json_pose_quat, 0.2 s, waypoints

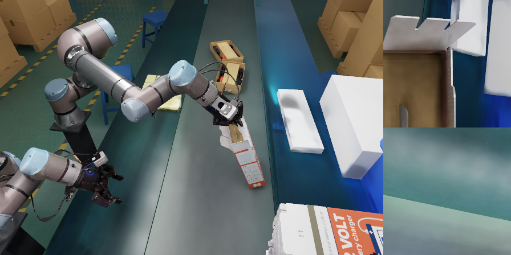R 478 -155 161, 68 21 -71, -29 96 0, 88. L 872 75 323, 67 12 -73, 72 12 68, 3. Camera 789 -594 961, -10 70 -71, 99 14 0
{"right": {"position": [0.478, -0.155, 0.161], "rotation": [0.378, -0.135, 0.914, 0.058], "gripper": 0.088}, "left": {"position": [0.872, 0.075, 0.323], "rotation": [0.233, 0.599, 0.712, 0.283], "gripper": 0.003}}

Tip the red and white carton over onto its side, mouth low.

{"right": {"position": [0.478, -0.155, 0.162], "gripper": 0.087}, "left": {"position": [0.847, 0.070, 0.321], "rotation": [0.227, 0.601, 0.715, 0.276], "gripper": 0.000}}
